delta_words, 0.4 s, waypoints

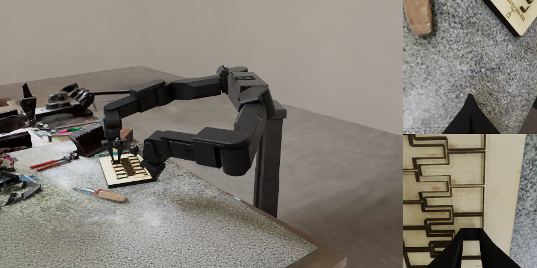R -370 731 1669, 6 99 -16, -94 0 -33, 20. L -172 677 1390, -9 95 31, 50 -23 84, 0. Base. Camera 775, 0 34 94, 100 0 0

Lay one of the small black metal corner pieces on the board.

R right 7 down 7 near 6 tipnear 1 ccw 1 close 20 L tipaway 0 open 1 B500500500
